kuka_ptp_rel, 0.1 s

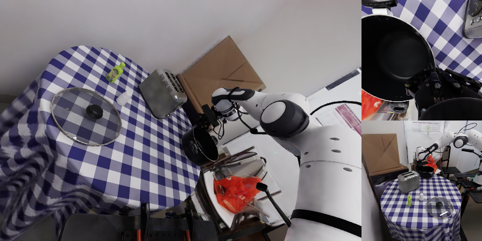R joints -14 59 -13 -70 13 129 31, 693 -295 84, 0 1 -100, 87 50 1, 5. Camera 69 424 512, 64 -62 -45, -14 -67 73

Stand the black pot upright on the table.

PTP_REL {A1 0.11, A2 -1.02, A3 -0.12, A4 -0.38, A5 -0.17, A6 -0.63, A7 0.05}
GRIP(0.0)
